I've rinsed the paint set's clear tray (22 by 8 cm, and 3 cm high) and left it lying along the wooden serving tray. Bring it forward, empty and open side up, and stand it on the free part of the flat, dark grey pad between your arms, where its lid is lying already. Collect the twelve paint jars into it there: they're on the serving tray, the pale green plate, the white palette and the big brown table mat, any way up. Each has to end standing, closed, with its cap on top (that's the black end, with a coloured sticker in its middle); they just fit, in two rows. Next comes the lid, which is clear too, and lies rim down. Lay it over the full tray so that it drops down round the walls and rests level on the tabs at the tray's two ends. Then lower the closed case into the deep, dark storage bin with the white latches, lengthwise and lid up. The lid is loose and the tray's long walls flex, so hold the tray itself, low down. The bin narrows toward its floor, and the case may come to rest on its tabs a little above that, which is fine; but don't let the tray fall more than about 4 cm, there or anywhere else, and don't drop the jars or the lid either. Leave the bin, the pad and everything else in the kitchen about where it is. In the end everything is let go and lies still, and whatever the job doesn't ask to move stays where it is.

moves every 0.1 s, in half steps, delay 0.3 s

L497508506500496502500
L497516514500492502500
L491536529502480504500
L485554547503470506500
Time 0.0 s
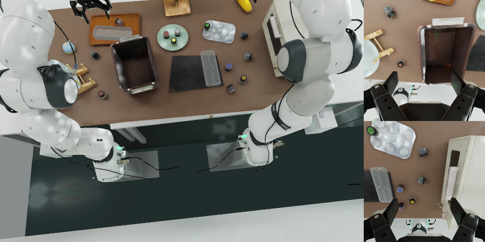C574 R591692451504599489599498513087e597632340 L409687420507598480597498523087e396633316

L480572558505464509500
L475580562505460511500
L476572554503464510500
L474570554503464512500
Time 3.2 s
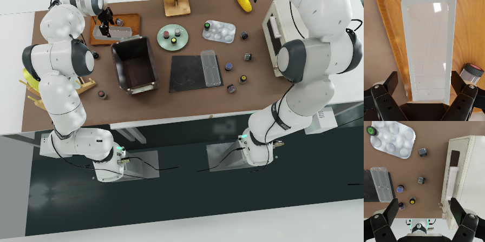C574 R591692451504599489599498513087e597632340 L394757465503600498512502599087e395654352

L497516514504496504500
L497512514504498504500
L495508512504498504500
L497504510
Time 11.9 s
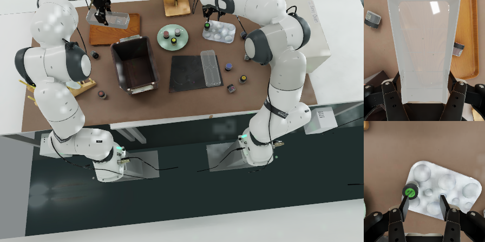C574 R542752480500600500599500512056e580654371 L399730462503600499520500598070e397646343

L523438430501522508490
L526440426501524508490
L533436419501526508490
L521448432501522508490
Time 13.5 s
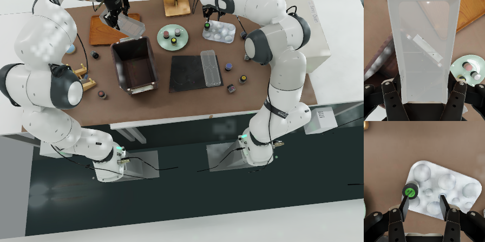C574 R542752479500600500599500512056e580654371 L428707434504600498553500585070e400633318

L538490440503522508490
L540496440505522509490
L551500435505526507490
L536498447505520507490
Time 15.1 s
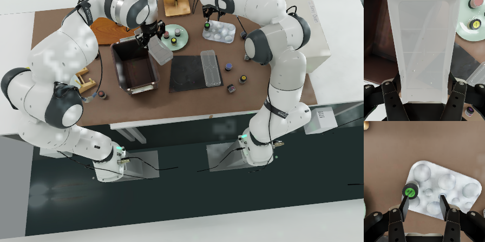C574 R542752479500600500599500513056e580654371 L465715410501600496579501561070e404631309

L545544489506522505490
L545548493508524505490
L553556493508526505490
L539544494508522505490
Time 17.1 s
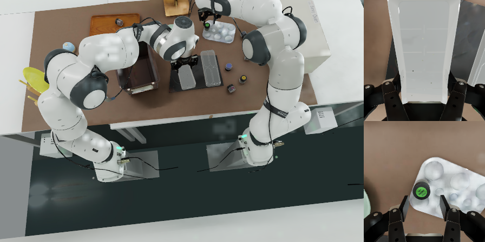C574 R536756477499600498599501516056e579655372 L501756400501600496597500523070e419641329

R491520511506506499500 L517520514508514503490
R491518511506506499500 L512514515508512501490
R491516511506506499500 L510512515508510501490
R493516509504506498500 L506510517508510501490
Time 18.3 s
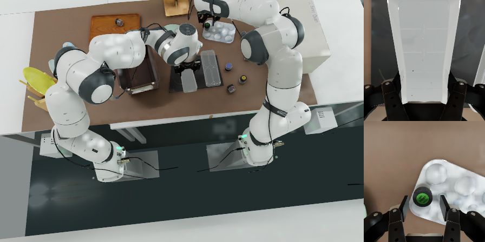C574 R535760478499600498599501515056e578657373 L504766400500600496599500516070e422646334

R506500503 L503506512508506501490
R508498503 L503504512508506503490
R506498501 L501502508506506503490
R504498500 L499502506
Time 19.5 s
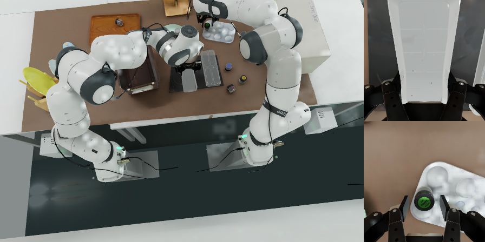C574 R535761478500600500599500513056e577658374 L505766402500600500599500513070e423646334

hold
hold
R500498498500500500460 L498500498498500500517
R500498498500500500460 L498500498498500500517
R500498498500500500460 L498500498498500500517
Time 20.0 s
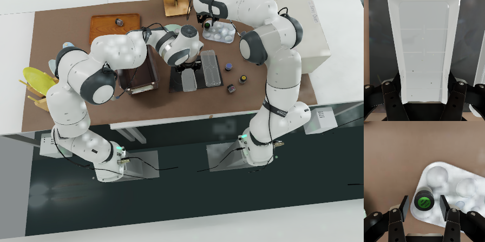C574 R535761478500600500599500513056e577658374 L505766402500600500599500513070e423646334

R500498498500500500461 L500500498498500500512
R500498498500500500466 L502492498
R500498498500500500466 L506486499
R500498498500500500466 L506476499
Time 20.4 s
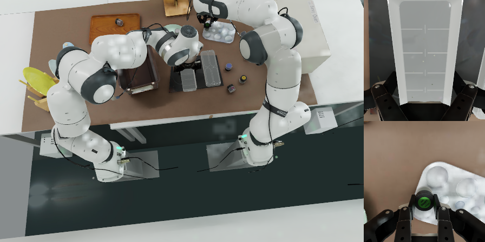C574 R535761478500600500599500513034e577658374 L504768402499600499599501513087e423646335

L504470496
L499450494
L491430489498496500500
R500492498 L480410484498494500500
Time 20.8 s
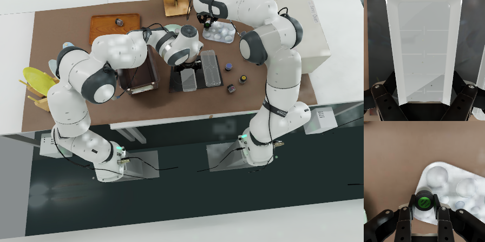C574 R535761478500600500599500513034e577658374 L505767403499600500599501513087e423646335

R500486498 L470396479498490500500
R500482498 L467402472496488500500
R497462492 L447394464496484498500
R496444483 L428388458494480497500
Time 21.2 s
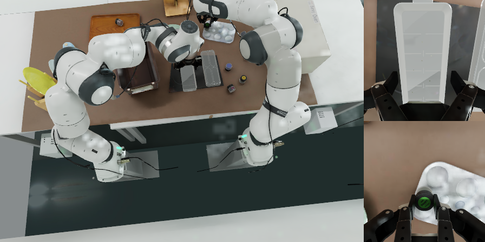C574 R534761478500600500599500513034e577657373 L505760404499600501599501513087e422644332

R482424460 L405384450494476497500
R472410439 L385384444496474498500
R464422422 L384402440498476498500
R461440410 L390420440498478498500
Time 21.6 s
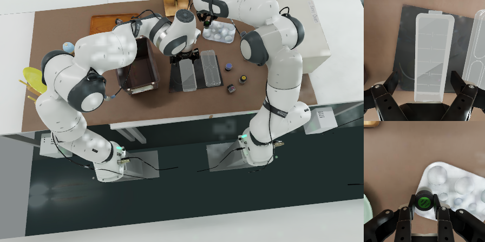C574 R534756478499600501599500513034e577655371 L499744404499600501598501520087e417639324

R462458404 L398438441496480498500
R476478421 L425462450496486498500
R476486421 L427468452496486498500
R474490419 L425470452496486496500
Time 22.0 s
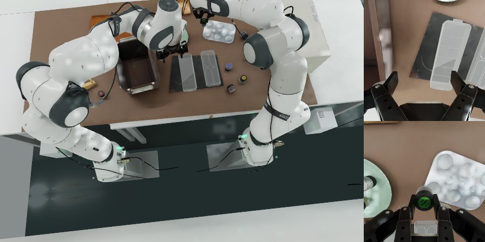C574 R527744470499600501599500512034e577649365 L484729400498600501595501531087e409633311

R467490412 L415466449496484496500
R473492429 L428472454496488496500
R470492424 L423472452496486496490
R468494424 L421476450496486496490
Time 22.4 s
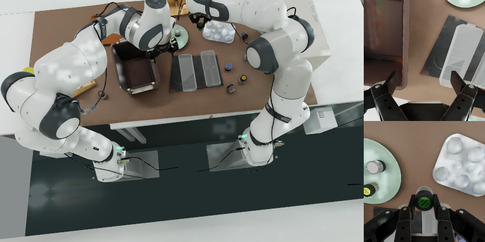C574 R522741459500600500599500512034e578644358 L474723397498600501593502537087e404630302

R462496416 L411476447497484494490
R471498431 L429482452497488494500
R469500428 L425486450499486494500
R467504426 L421490448499486494500
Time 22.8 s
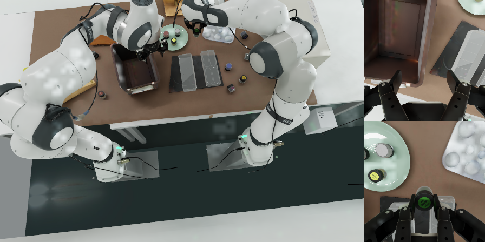C574 R516740449500600499599500512034e578641353 L463718394497600501590502543077e400630294

R462508420 L411492445497484494500
R471506435 L429496450497488494500
R474514439 L425500448499486494500
R476522443 L423506448499486494500
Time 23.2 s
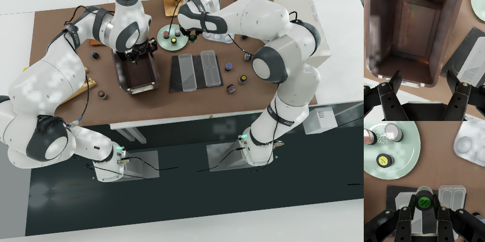C574 R510740439500600499599500512034e578638348 L452716391497600501588502548077e397630286

R474530439 L413510445499484494500
R479526452 L431508451499488494500
R484530460 L429512450499488494500
R487532469 L427518450499486494500
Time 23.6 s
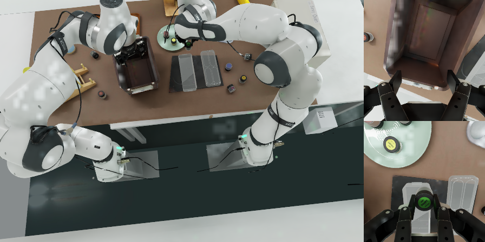C574 R505742430500600499599500512034e578637345 L440715388497600500584503554077e394631279

R489538473 L415524449499484494500
R492532479 L430522455501488494500
R493532485 L428528454500488496500
R495532493 L428532454502488496500
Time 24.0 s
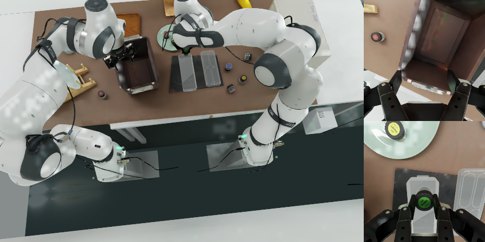C574 R502747424500600499599500513034e578637344 L429716384498600499581502559077e392633272

R494536497 L418540453502486498500
R492532501 L434534461504488498500
R490532503 L431540465506488499500
R485530507 L429546467506488501500
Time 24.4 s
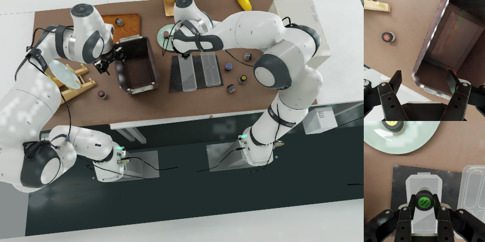C574 R502751421500600500599500513034e577637343 L419719380499600497577502564077e391634266

R481530508 L419554465506486501500
R483528508 L435546469506490501500
R479524510 L437552469506490501500
R477520512 L439558470506488501500
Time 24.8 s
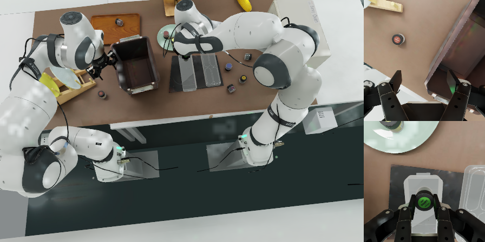C574 R502754421500600500599500513034e577637344 L409724377500600497572502569077e391636262

R472518513 L433566469506486501500
R472516513 L447554472506490501500
R472514515 L451562473506490501500
R470514517 L454570475506490501500
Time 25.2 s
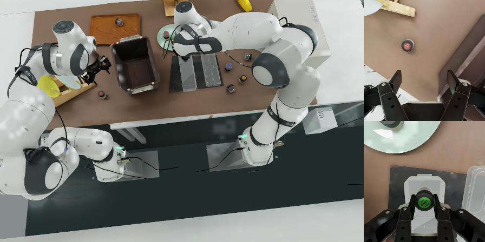C574 R502756421500600500599500513034e576638345 L400732374500600497568502574077e392637259

R470514519 L452582475506488501500
R470514519 L458590476504490500500
R472514517 L468588479504492500500
R476512516 L478580484502494502500
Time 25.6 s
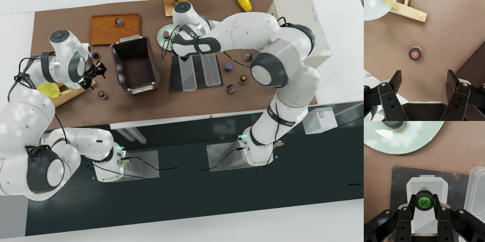C574 R500757421500600500599500513034e575638345 L392740372500600498563501577077e393637259

R478512514 L483570488
R481510512 L487558493
R481510510 L490550495
R483510510 L492544495
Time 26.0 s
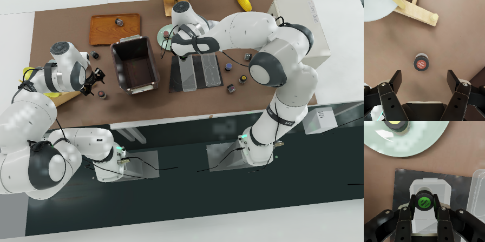C574 R499757422500600500599500513034e574639346 L388751370501600500560500580077e394636261

R485510509 L493538493
R491510507 L493536491
R496506504 L493530491
L493530491
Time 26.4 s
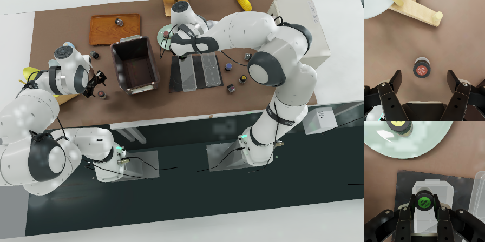C574 R498757423500600500599500513034e574640347 L388757370500600499560500580077e394635265

R504496498 L493530491
R506494499 L493526491
R506494499 L491520491
R506494497 L491516491
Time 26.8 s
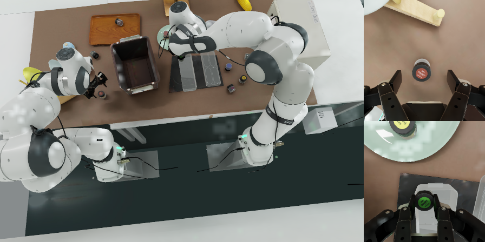C574 R496759424500600500599500513034e572641349 L388760370500600499560501580077e394634268

R504496496 L491512493
R504496496 L493512493
R504496496 L493512493
R504496496 L495510491
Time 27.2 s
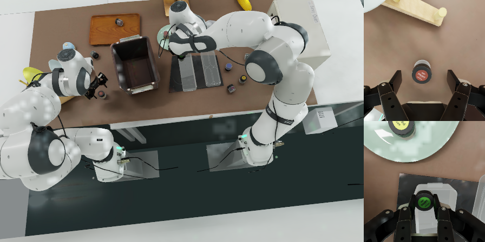C574 R496759424500600500599500513034e572641349 L387761370500600499560501580077e394633269

R504496496 L497508494
R504496496 L498504496
R504496496
R504496496
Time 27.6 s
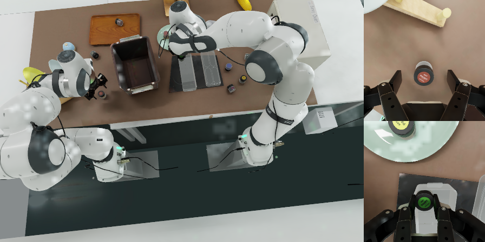C574 R496759424500600500599500513034e573641349 L387762369500600499560501580077e394633269

R504498496
R502500496
R502502496
hold
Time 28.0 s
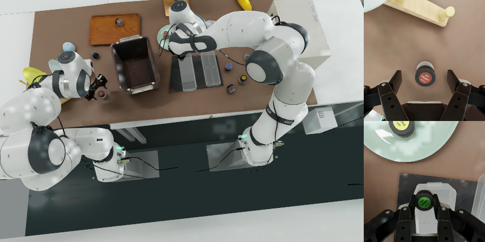C574 R496758424500600500599500513034e573641349 L386763369500600499560501580077e394633269

hold
hold
hold
hold
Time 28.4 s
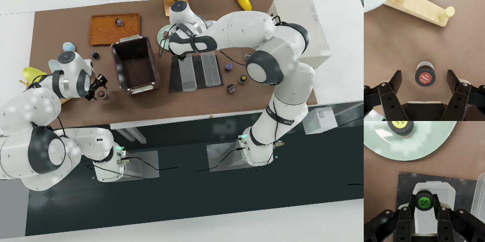C574 R497758423500600500599500513034e573641349 L386763369500600499560501580077e394633269

R498500502500500500514 L500498502500498500460
R498500502500500500512 L500498502500498500460
R498500502500500500512 L500498502500498500460
R498500502500500500505 L500498502500500500460
R500492502 L500498502500500500460
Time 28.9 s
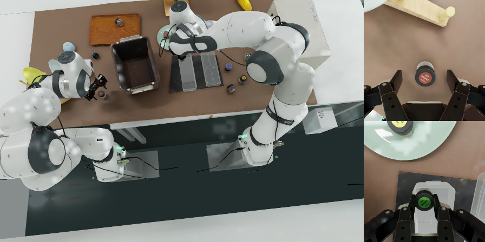C574 R497758423500600499599500513037e573641349 L386763369500600499559501580068e394633269

R502482500 L500498502500500500465
R517462494 L500498500500500500466
R533446487 L500498500500500500466
R559442478500500500532 L500492500
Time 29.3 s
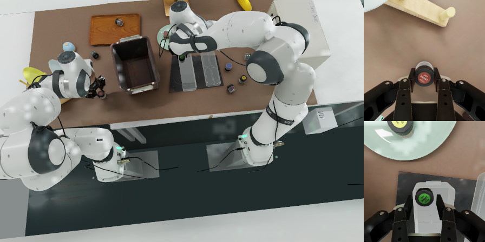C574 R497758423500600500599500513045e573640349 L386763369500600499559501581034e394633269

R578442468498498500532 L500486500
R585452461498498500530 L500480500
R591464455496498502517 L502464498
R593476453496498504506 L503450494
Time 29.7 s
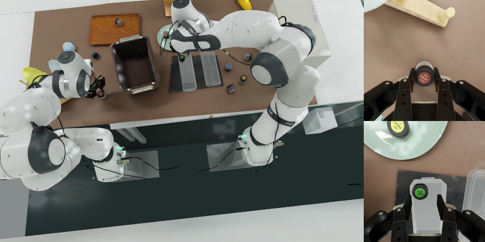C574 R500751423500600501599499512053e576638344 L386763369500600499559501581034e394633269

R596482452496498504500 L503438494
R572488461496498504500 L503446492
R570492461495498506500 L507436493
R570494461495498508500 L511426493500502500490
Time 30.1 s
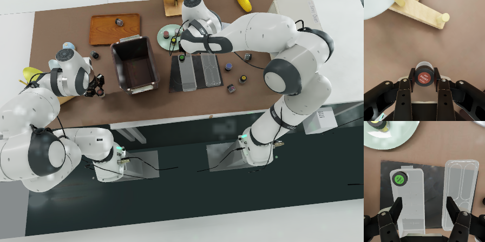C574 R513746419502600502599498512077e584633336 L386759370500600499559501581034e394634267

R581496460495498508500 L513414493
R566494469497498508500 L515428495
R566494467499498508500 L526426499500506498490
R568494465499498508500 L540426502498510498490
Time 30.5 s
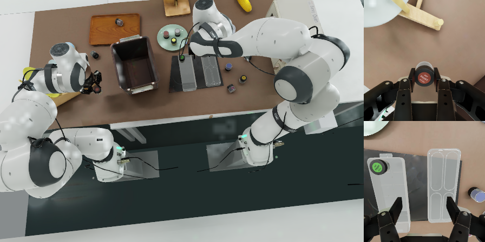C574 R525745414503600501599496512077e590630328 L386750370499600500559501581034e395636261

R577496460499498510500 L552420505498512498490
R562496468499498510500 L550434503498510496490
R566496469499498510500 L565440509499512494490
R568496467499498510500 L579444510497514494490
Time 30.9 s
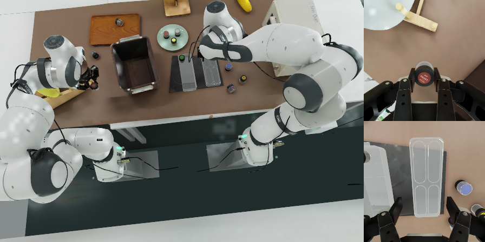C574 R537745409504600500599496512077e595629321 L386740371498600500560501580034e395639256

R576500464499498510500 L595442516497516492490
R559498470501498510500 L585452511497514492490
R561500470501498508500 L591458515495514491490
R566500469501498508500 L597464518493514491490
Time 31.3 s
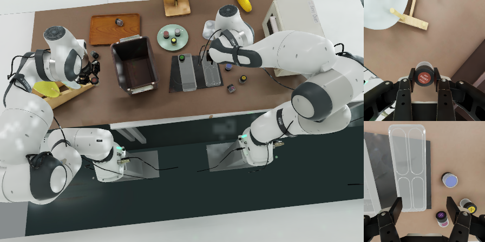C574 R548746405504600500599496512077e600628313 L391731374496600501565501576034e394639255

R578504468501496508500 L608464523493516491490
R563500474501496508500 L596474520491514491490
R565506477503496506500 L600478524491514493490
R567510475504496504500 L604482527491514491490
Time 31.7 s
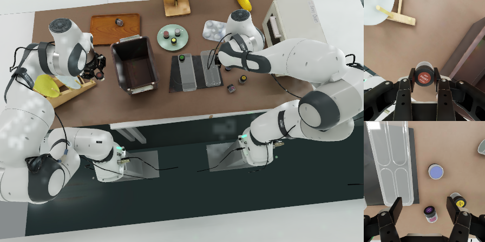C574 R558747400503600499599497511077e605629306 L400723377496600503570500572034e393639256

R575518474504496504500 L616480530491516491490
R560514480504496504500 L600486520489514491490
R552518483505496507500 L604488523489514493490
R546524487505496507500 L608492523489514493490
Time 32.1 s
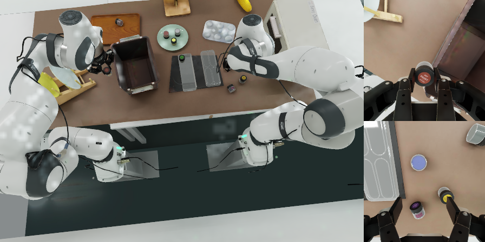C574 R569750396502600498599498511077e608630299 L411719381496600504574500567034e393637260

R546532487506496505500 L618492526489516493490
R535524492504496504500 L603496519489514491490
R524522497504496504500 L606500521489514491490
R516520500504496504500 L610502523489514491490
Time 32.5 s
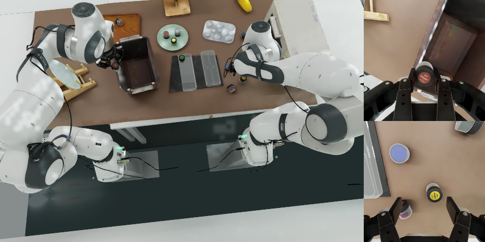C574 R577754393502600498599498511077e610632295 L421716385496600504578501562034e393634267

R514524503504496504500 L620502527491516491490
R512520505502496504500 L605504519491514491490
R509516507 L608510521491514491490
R505512511 L612516526491514491490
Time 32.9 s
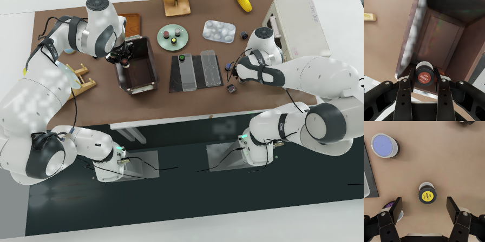C574 R581759391502600499599498511077e610632295 L431715389496600504582501557034e395632274

R505512513 L622518529491516491490
R505510515 L606518523491514491490
R505510515 L608522525491514491490
R505508515 L608526527493514493490
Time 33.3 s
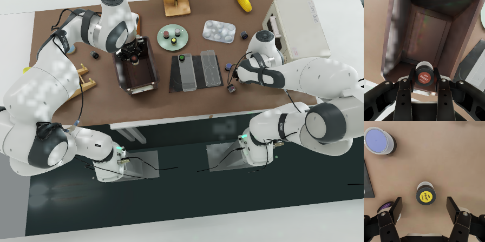C574 R582761390501600500599499511077e610632295 L443715393496600503586502551034e397630282

R505506515 L616528530493516493490
R504506517 L600526522492514495490
R504506517 L600530524494514495490
R505506515 L600536528494516497490
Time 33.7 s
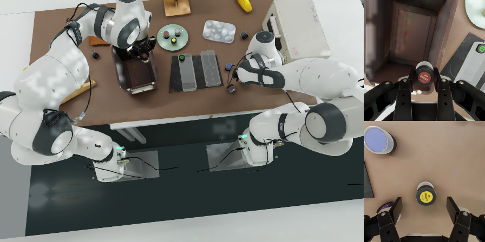C574 R582762389501600500599499511077e610632295 L455717398497600502589501545034e400630291

R503502512 L603540533496518498490
R501500510 L588536527496514498490
R499496508 L592542528496514498490
R498496504 L592546528496516500490
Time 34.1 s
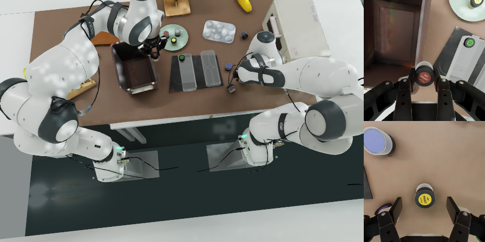C574 R582763390500600500599500513077e610631296 L467720401499600501592500540034e403630301

L599550530496518500490
R498498498 L588544523496514500490
R498498496 L588550523494514497490
R498498496 L588556525494516497490
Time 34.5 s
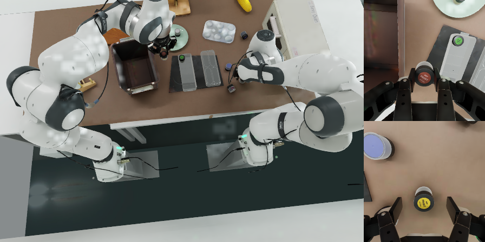C574 R582763392500600499599500513077e609631298 L475724405499600502594500534034e406632309

R498498496 L594564528496518498490
R498498496 L580554520496514500490
R498498496 L579564518496514500490
R498498496 L577572518496514498490
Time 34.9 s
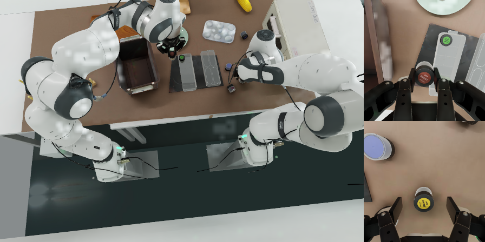C574 R582763392500600500599500513077e609631299 L486731409499600501596501527034e411635319

R498498496 L577576518496516498490
R498498496 L571588515496516498490
R498498496 L565594513496514498490
R498498498 L554590508496512498490
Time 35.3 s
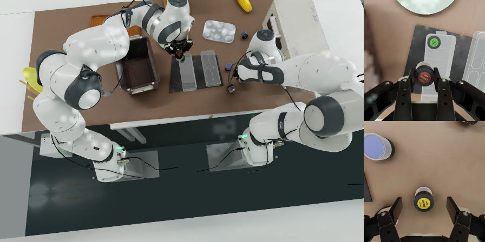C574 R582763392500600499599500513077e609631299 L494739413499600501598501521034e415640328

R498498498 L540582504496508498490
R498498498 L533562507496506500490
R498498498 L531546513
R498498498e513502495 L534532522
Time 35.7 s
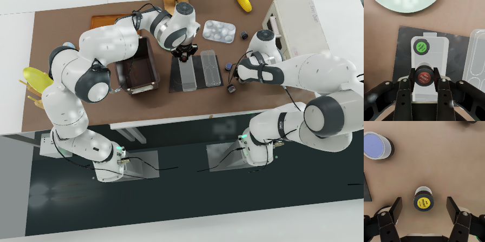C574 R582763392500600499599500513077e609631299 L500749415499600501599501516034e419644334

Re513502495 L537524528
L535520532
L531518529
L526518525
